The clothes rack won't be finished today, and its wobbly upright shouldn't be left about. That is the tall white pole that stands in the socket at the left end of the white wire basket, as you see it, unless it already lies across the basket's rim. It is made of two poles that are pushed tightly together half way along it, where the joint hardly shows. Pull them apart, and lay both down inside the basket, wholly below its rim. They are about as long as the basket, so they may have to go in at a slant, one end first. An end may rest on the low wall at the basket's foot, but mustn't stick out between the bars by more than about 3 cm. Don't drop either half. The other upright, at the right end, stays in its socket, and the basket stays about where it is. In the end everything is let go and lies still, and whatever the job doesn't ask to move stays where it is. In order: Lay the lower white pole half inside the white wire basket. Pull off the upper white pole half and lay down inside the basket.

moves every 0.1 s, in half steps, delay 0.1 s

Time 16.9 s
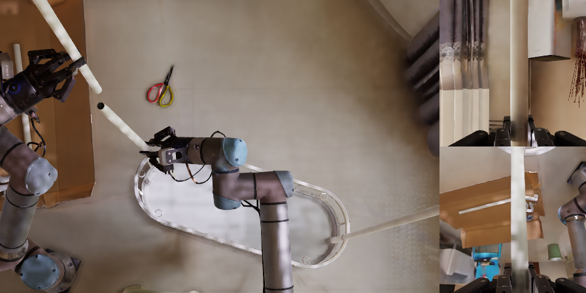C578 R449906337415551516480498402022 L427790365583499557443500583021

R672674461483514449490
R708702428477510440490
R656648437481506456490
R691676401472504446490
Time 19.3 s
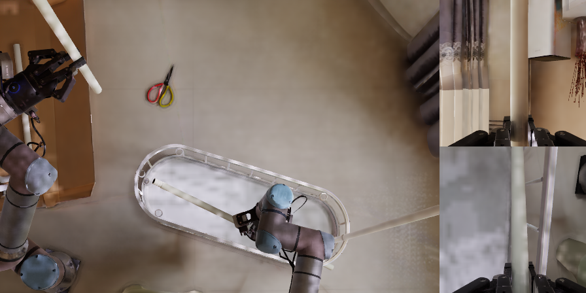C578 R530978282478595477475471408022 L427790365582499557443500582021

hold
R498526507496500495490
R493592523485500480490
R482682542474500458490
R466770551469498436490
R469734541473498443490
R457766531478496433490
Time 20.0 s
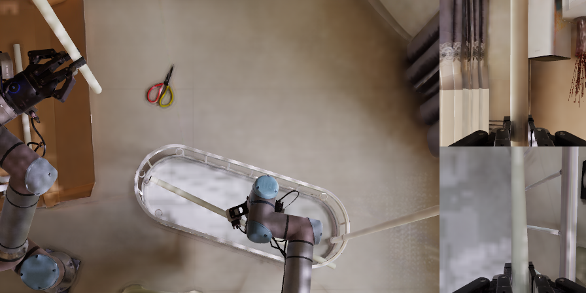C578 R529996286491594468471467410022 L427790365582499557443500582021

R465694515486496450490
R460704507491496446490
R464672499494496456490
R474628498498496467490
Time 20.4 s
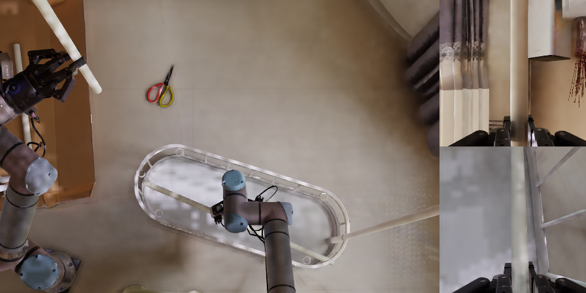C578 R525999289514591461464468412022 L427790365582499557443500582021

R482584497499496477490
R491548497500498487490
R495524497500498494490
R495512497
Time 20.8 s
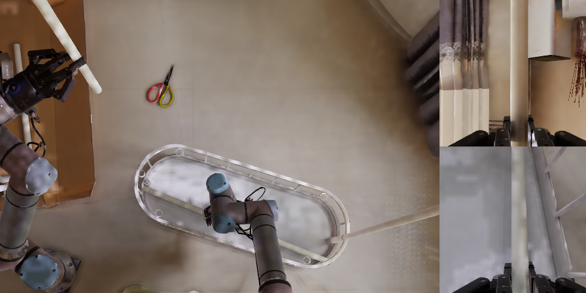C578 R522999288525589461462472412022 L427790365582499557443500582021

R496508499
R496504499
R496504499
R496504499
R496504499
R497506499
R497506499
R497508499
R497510499
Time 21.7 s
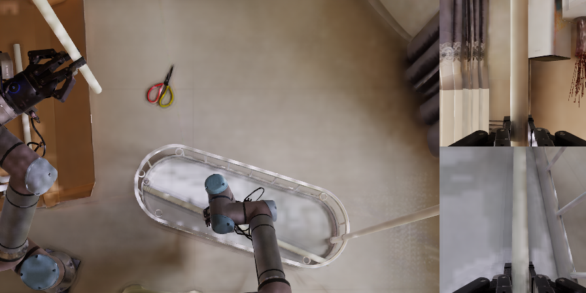C578 R522999288526588461462472412022 L427790365582499557443500582021

R500500500
R500500500
hold
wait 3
R501498502500500500522
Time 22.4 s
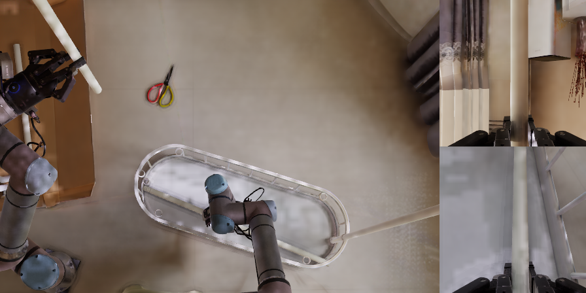C578 R522999288526588461462472412022 L427790365582499557443500582021

R501498502500500500522
R499498503500500500522
R498498501500500500522
R496478506500500500521
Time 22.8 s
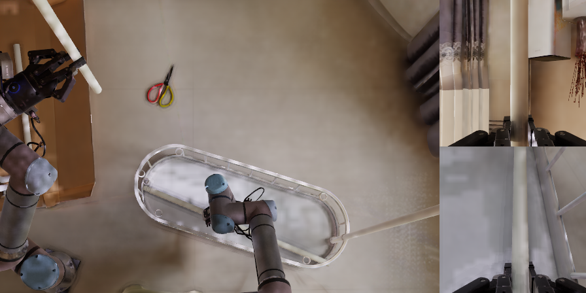C578 R522999288526588461462472412030 L427790365582499557443500582021

R492456509500500500506
R488416516
R482380523
R478350530
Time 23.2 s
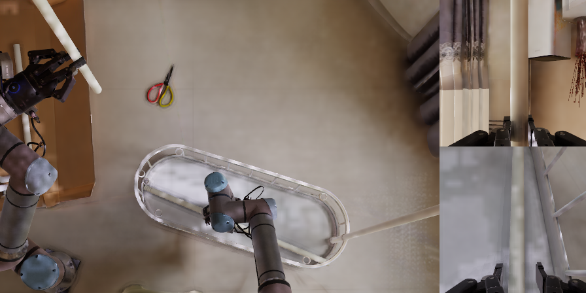C578 R522999290525588461462472412044 L427790365582499557443500582021

R475330533
R475320533
R480360523
R481358521
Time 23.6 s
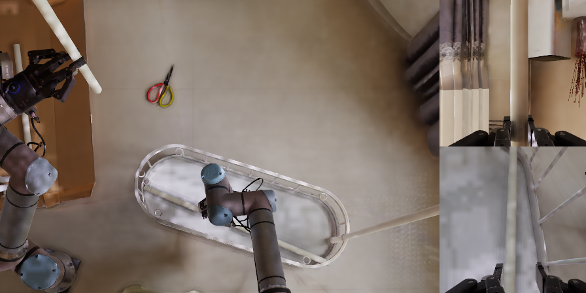C578 R519999294525588461462472412043 L427790365582499557443500582021

R490362507
R496354495
R509352470
R521356449
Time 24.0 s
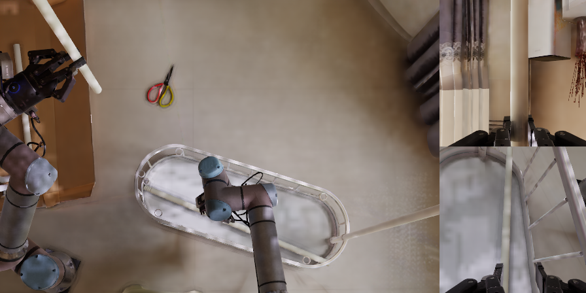C578 R518995295525588461462472412043 L427790365582499557443500582021

R539366418
R554374394
R563382377
R551416397
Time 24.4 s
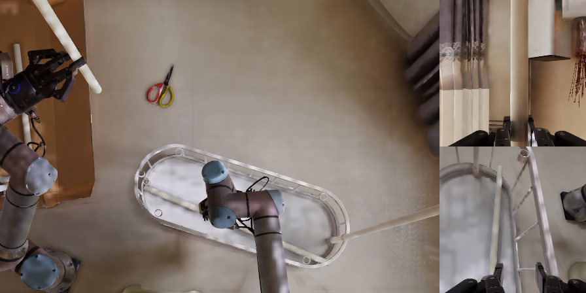C578 R521978287525589461462472412043 L427790365582499557443500582021

R553420392
R557420385
R564412372
R569404362
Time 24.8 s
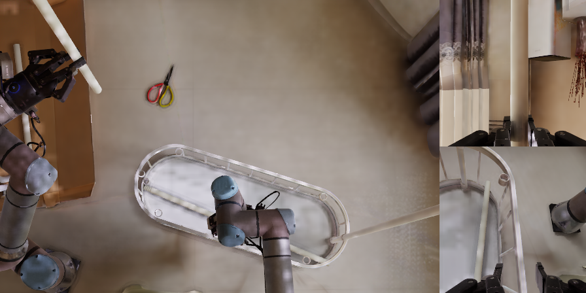C578 R528966273525589461462472412043 L427790365582499557443500582021

R555426392
R556424387
R557422385
R564412372
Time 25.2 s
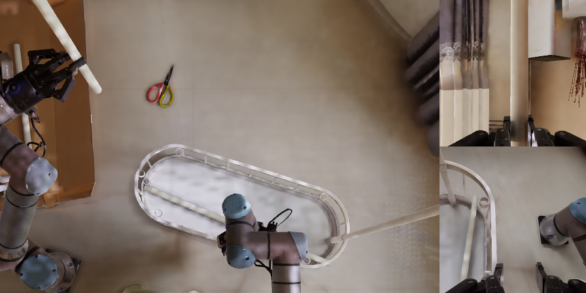C578 R536956259525589461462472412043 L427790365582499557443500582021

R569404362
R553426392
R554424388
R539448420
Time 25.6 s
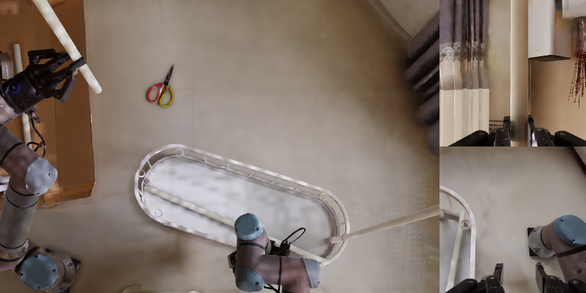C578 R543945244525589461462472412043 L427790365582499557443500582021

R528464445
R517480467
R508490485
R504496492
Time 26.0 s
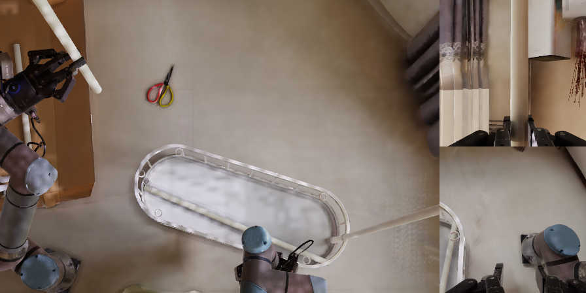C578 R547940236525589461462472412043 L427790365582499557443500582021

hold
hold
hold
hold
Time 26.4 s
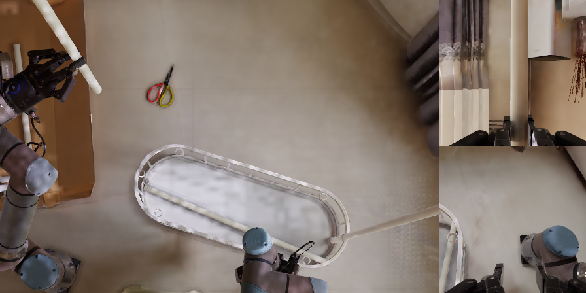C578 R547939235525588461462472412043 L427790365582500557443500582021

hold
L537532517496502506490
L636624551485510524490
L781768575471524554490
L764754568472524551490
L710706546477520541490
L795818514472530562490
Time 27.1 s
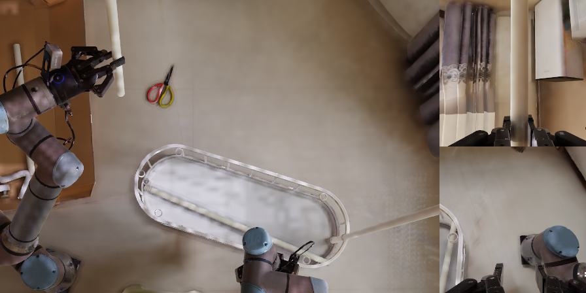C578 R547939236525588461462472412043 L450811373585516550449500586021

L733758500478524549490
L688712496484520541490
L779850439480536567490
L723788443484530556490
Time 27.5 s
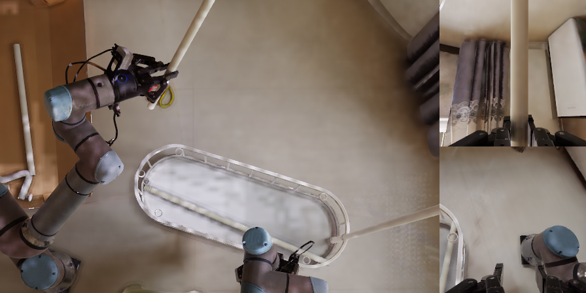C578 R547940236526588461462472412043 L478841374584538539458499591021

L680738446488526546490
L744876371486542574490
L690806386488534561490
L649750403491528549490
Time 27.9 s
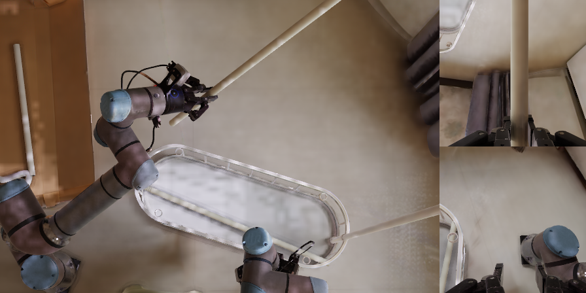C578 R547940236525588461462472412043 L504875366577559526471496596021

L679862325492544572490
L633788354493536557490
L602730379496530546490
L602804322497542562490
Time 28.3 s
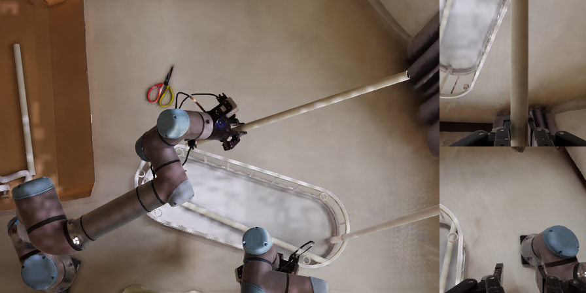C578 R547940236525588461462472412043 L524912350562577513487494599021

L572736359499534549490
L554688386500526538490
L546722355500532546490
L529668390501524535490
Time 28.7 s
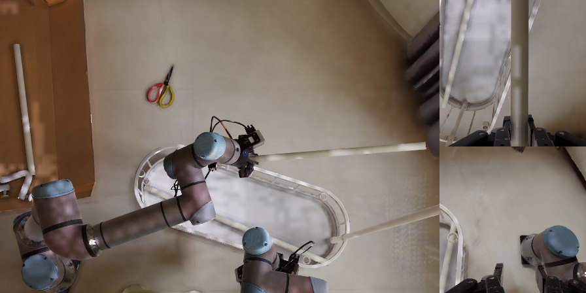C578 R547940236525588461462472412043 L534941333547588504502494600021

L524668387501526535490
L514618420502518525490
L508578447501512516490
L505546469501508510490
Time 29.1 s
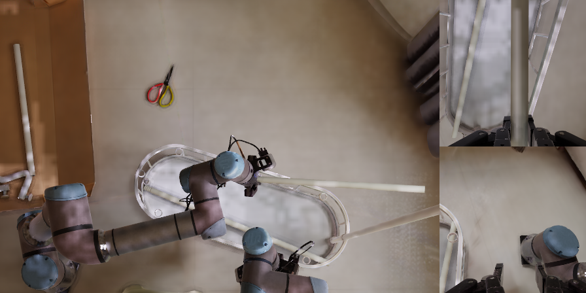C578 R547940236525588461462472412043 L537960321534594501512495599021

L503524484500504506490
L501514491
L501508496
L501504497
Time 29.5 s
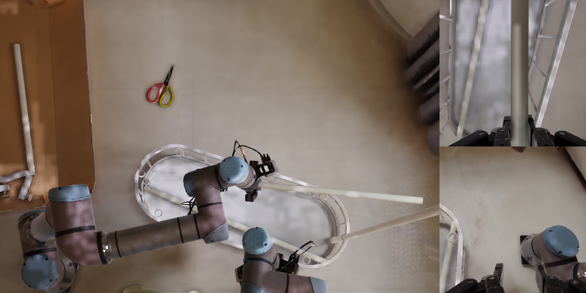C578 R547940236525588461462472412043 L537964318531595500515495599021

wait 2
L496500501
L483510506
L463524510499502498490
L438540516
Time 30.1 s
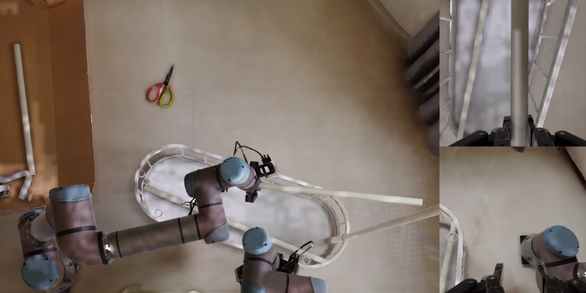C578 R547940236525588461462472412043 L537965318530595500515495599021

L410556521499506496490
L383572521499506496490
L359588518499508496490
L337598515499508496490
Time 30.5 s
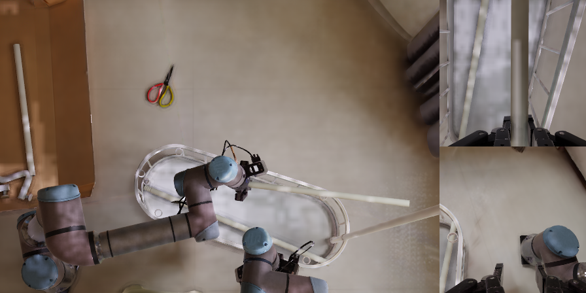C578 R547940236525588461462472412043 L528972320531595499517495598021

L320606510499508496490
L310610503501508496490
L308610497501508496490
L314604491501508496490
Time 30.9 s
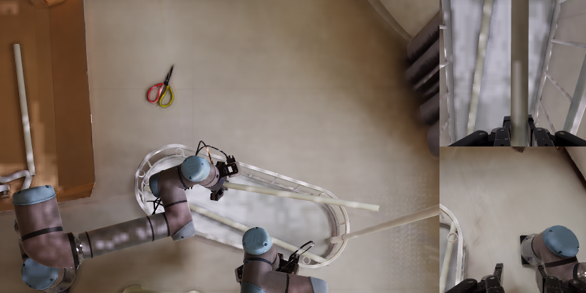C578 R547940236525588461462472412043 L508984321532595498521495598021

L327594486499508496490
L355578486499506496490
L389558488
L426536492
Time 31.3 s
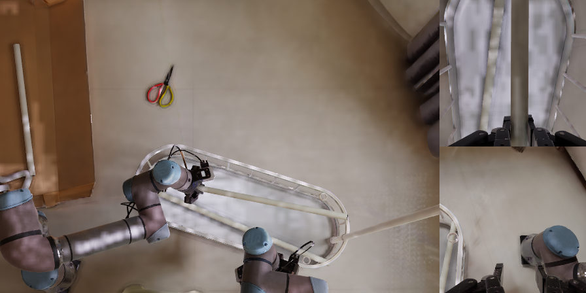C578 R547940236525588461462472412043 L487996320534594496524495597021

L456520495
L476510497
L487504500
L492500501
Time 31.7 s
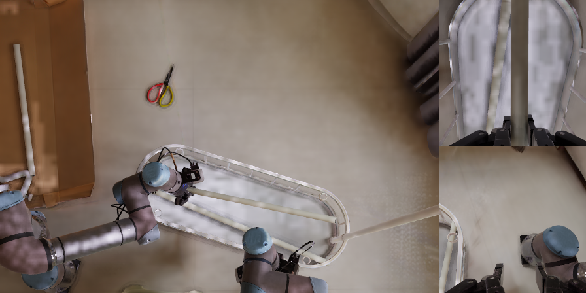C578 R547940236525588461462472412043 L481999319534594496525495597021

L496500501
hold
hold
hold
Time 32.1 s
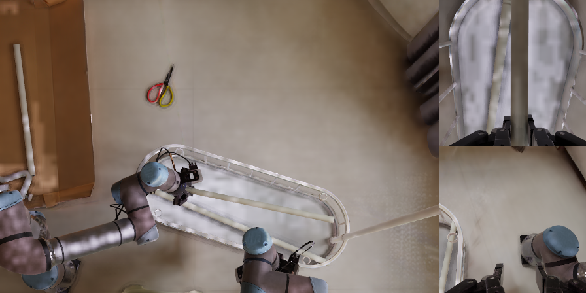C578 R547940236525588461462472412043 L480999319535594496524495597021

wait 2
L509518503502500506490
L528568516504502520490
L549634528510502539490
L562694537516506556490
L562722537518508562490
L552700530516508556490
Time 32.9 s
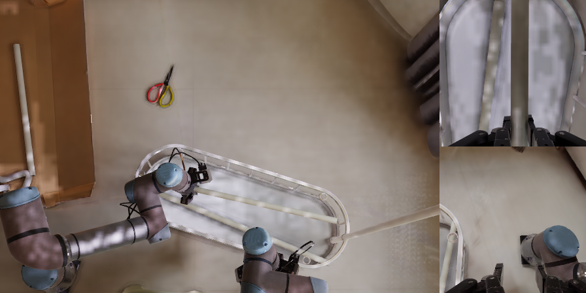C578 R547940236525588461462472412043 L485999322522598499526495596021

L533646519511506541490
L518592511508504525490
L510550505504502513490
L505524503502502508490
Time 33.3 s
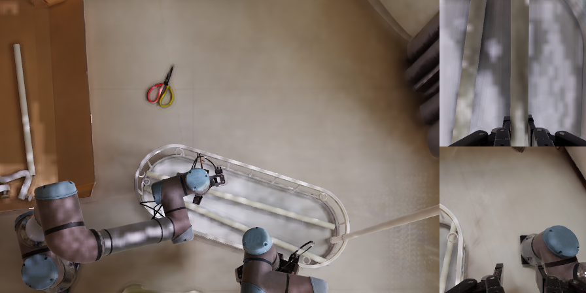C578 R547940236525588461462472412043 L490999325503600504529495596021

L502512499
L502506499
hold
hold
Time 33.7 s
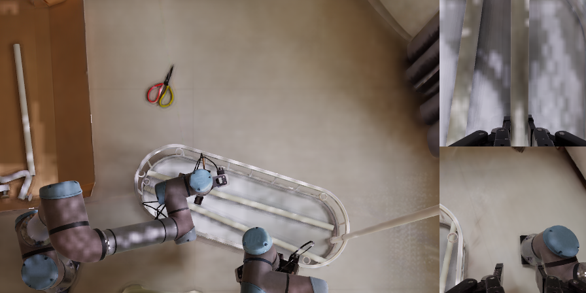C578 R547940236525588461462472412043 L490999325501600505530495595022

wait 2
L500500500
L500502500
L500504500
L500506500
L498508501
L498510501
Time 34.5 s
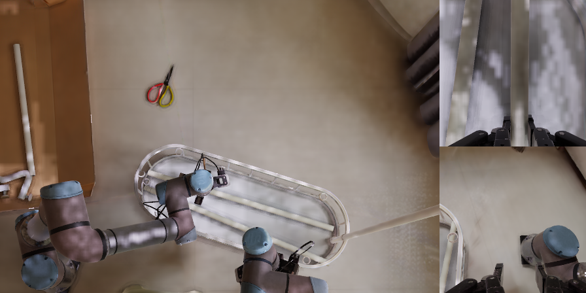C578 R547940236525588461462472412043 L490999325501600505530495595022

L497510499
L497510499
L497510499
L497510499
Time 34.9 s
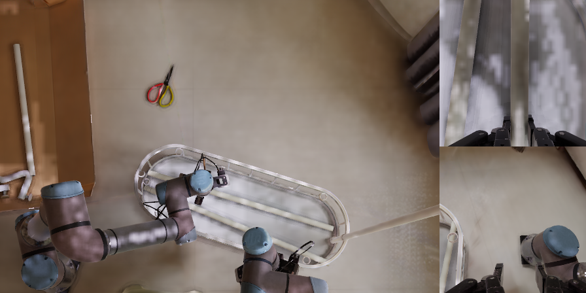C578 R547940236525588461462472412043 L490999325501600505530495595022

L497512499
L498512501
L498512501
L498510501
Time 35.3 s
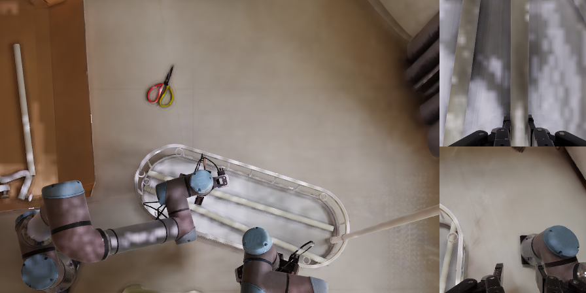C578 R547940236525588461462472412043 L490999325501600505530495595022

L497508499
L497506499
L496504499
L497502499
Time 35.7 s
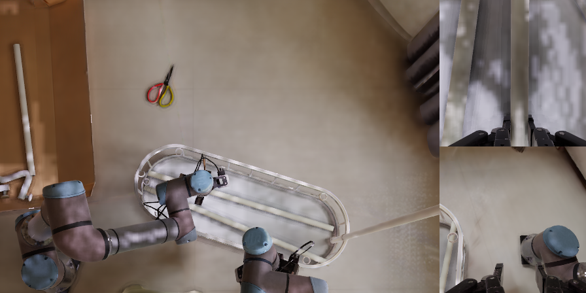C578 R547940236525588461462472412043 L490999325501600505530495595022

L498502501
hold
L498502501
L500504500
L500506500
L500506500
L500500500
L500500500
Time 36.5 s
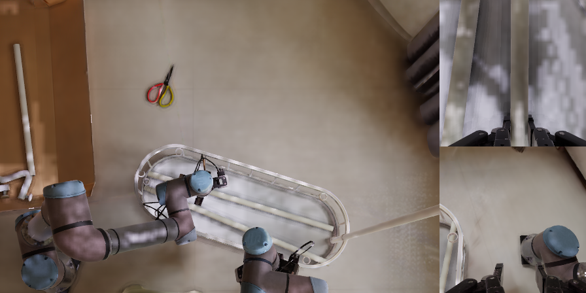C578 R547939236525588461462472412043 L490999325501600505530495595022

hold
hold
L500498500500500500522
L500498500500500500522
L500498500500500500522
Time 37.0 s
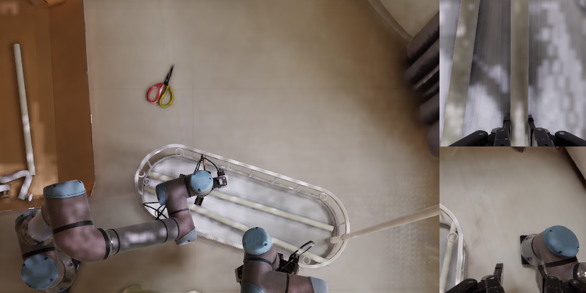C578 R547939236525588461462472412043 L490999325501600505530495595022

L500498500500500500522
L500478500500500500520
L500460500
L503422501
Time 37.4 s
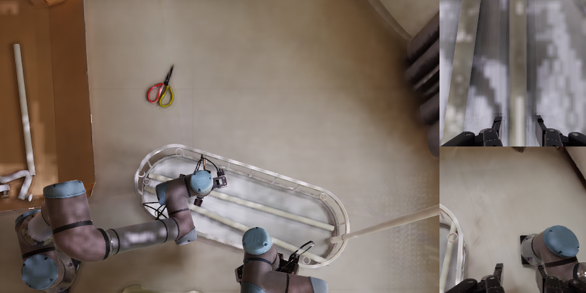C578 R547939236525588461462472412043 L490999325500600504530496595044

L504392501
L504364501
L503346501
L503334501
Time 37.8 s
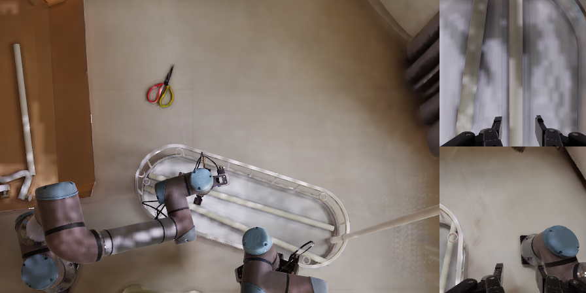C578 R547939236525588461462472412043 L490999325500600504530496595044

L502326499
L502324499
L502322499
L502322499
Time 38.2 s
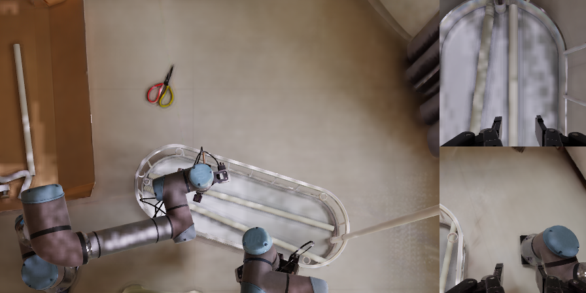C578 R547939236525588461462472412043 L490999325500600504530496595044

L502320499
L500320500
L500320500
L500362500
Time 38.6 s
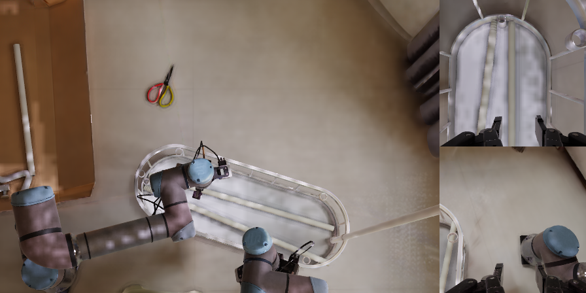C578 R547939236525588461462472412043 L490985325500600504530496595044

L500406500
L500446500
L502472499
L502484499
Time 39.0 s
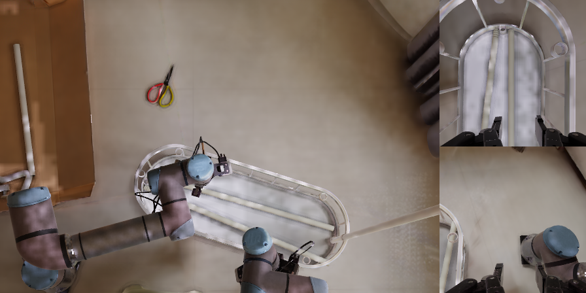C578 R547939236525588461462472412043 L490972325500600504530496595044

L502490499
L502494499
hold
hold
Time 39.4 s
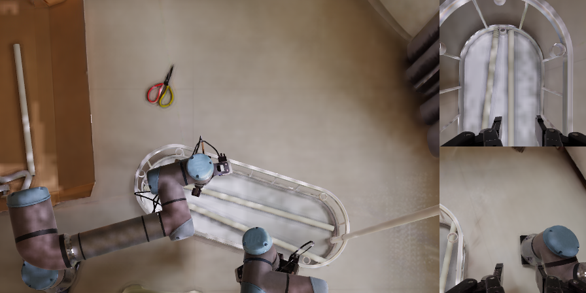C578 R547939236525588461462472412043 L490971325501600505530495595044

hold
hold
hold
hold
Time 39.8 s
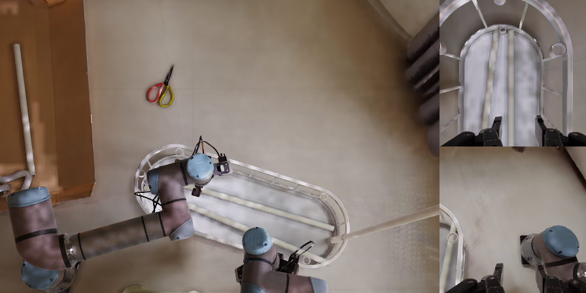C578 R547939236525588461462472412043 L490971325501600505530495595044

hold
hold
hold
hold
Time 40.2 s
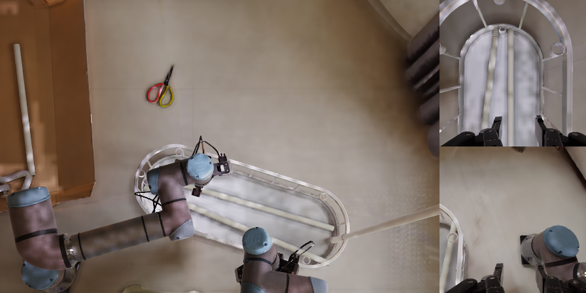C578 R547939236525588461462472412043 L490971325501600505530495595044

hold
hold
hold
hold
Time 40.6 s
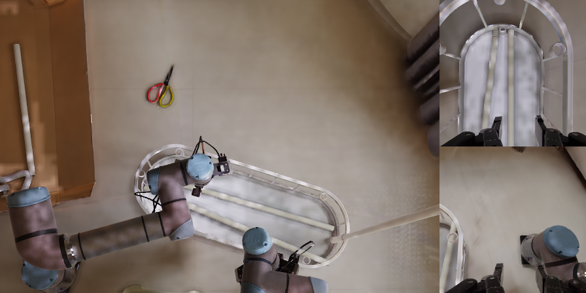C578 R547939236525588461462472412043 L490971325501600505530495595044

done
